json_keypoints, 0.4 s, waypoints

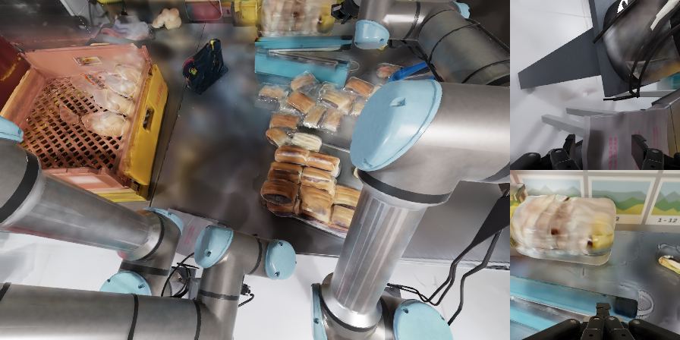R 890 -213 288, 64 4 -77, 6 -100 0, 0. L 121 169 42, 5 64 -77, 17 75 63, 64. Camera 72 -3 757, 43 8 -90, 9 -99 -5
{"right": {"points": [813.5, -217.7, 380.4, 889.6, -203.1, 288.2, 890.8, -223.1, 288.2]}, "left": {"points": [115.7, 92.9, 134.0, 128.3, 201.0, 68.3, 113.9, 137.7, 15.1]}}

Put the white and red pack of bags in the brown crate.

{"right": {"points": [813.4, -217.7, 380.4, 889.5, -203.1, 288.2, 890.7, -223.1, 288.2]}, "left": {"points": [121.1, 109.9, 66.9, 118.8, 231.2, 31.1, 119.6, 185.1, -34.8]}}
